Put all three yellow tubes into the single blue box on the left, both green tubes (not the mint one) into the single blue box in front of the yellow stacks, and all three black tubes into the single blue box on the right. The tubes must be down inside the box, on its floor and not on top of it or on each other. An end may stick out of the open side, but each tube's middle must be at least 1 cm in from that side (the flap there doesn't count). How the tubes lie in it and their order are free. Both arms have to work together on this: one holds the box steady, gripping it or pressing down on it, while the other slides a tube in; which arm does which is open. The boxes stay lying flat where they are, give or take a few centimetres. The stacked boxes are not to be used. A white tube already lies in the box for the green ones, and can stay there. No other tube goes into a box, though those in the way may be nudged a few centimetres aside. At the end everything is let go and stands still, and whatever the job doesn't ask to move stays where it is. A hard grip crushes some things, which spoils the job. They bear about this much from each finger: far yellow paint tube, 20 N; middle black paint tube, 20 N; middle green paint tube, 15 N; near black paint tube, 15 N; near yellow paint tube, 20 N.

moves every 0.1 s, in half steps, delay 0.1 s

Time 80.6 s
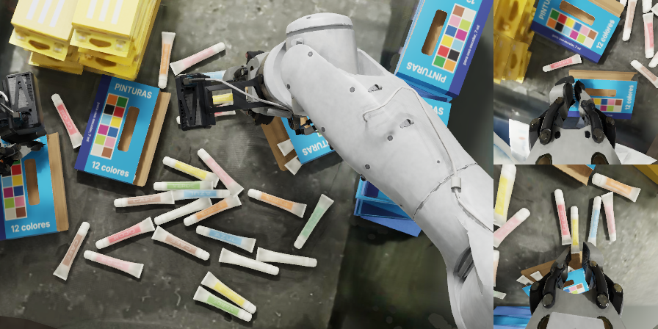C580 R498760320462592512491483598020e562675249 L431756302556582511519501402000e371658237

hold
hold
hold
hold
hold
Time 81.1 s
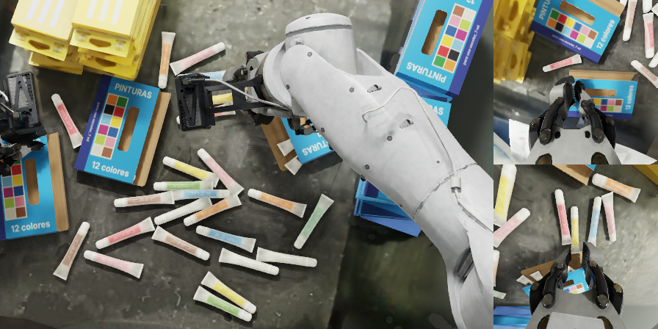C580 R498760320462592512491483598020e562675249 L431756302556582511519501402000e371658237

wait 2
R499500502500500500495 L500500500500502500505
R501502503500500500495
R502502501500500500491 L500502500
R500500500501500498492
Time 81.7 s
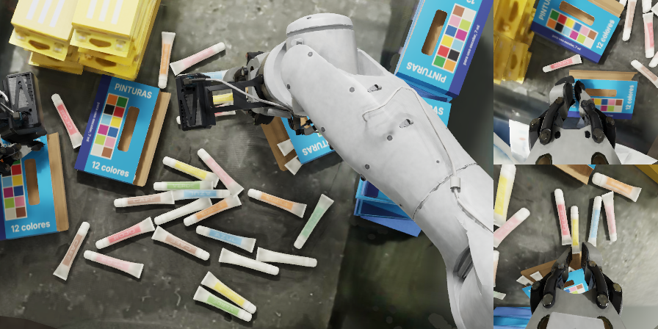C580 R498761320462592512491483598015e561675249 L431756302556582511518501402000e371659237

R500500500501500498493
Re501482507
R500480500e513472510
R505458502
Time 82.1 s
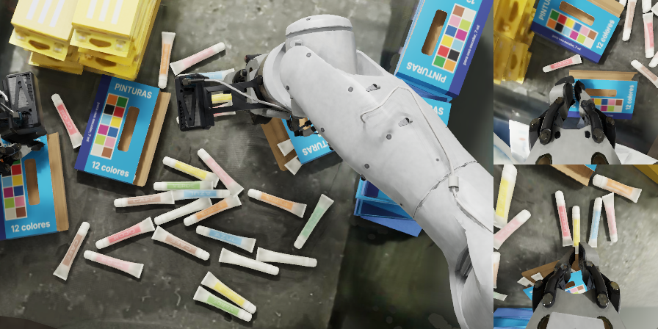C580 R497760320462592512491483598005e562673249 L431756302556582511518501402000e371659237

R475448482503500499500
R451450463506500496500
R418464437507496494500
R405476427507496494500
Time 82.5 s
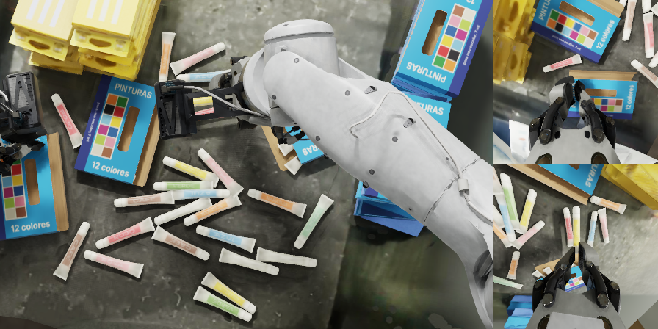C580 R491751316465593516490480598005e565670250 L431756302556582511518501402000e371659237

R402488419508496492500
R398496413506494492500
R403504413506496492500 Le501490507
R406508417506496492500 Le501490507
